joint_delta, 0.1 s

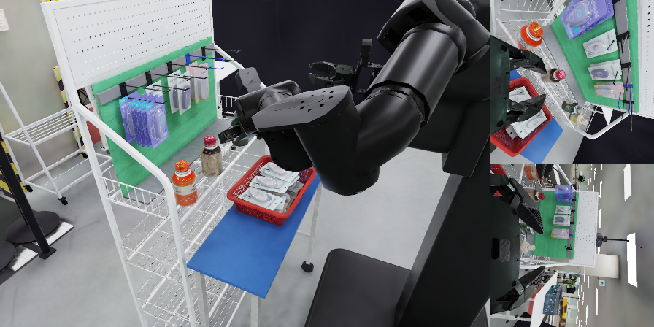R joints 57 -1 -7 -141 -3 -10 11, 340 -233 278, 99 15 7, 14 -99 9, 89. L joints -36 70 -62 -133 78 29 27, 441 117 167, 64 -46 -61, -58 -81 0, 54. Camera 50 872 618, 36 -76 -54, -91 -42 0

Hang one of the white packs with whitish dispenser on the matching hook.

L484442534544532607441501
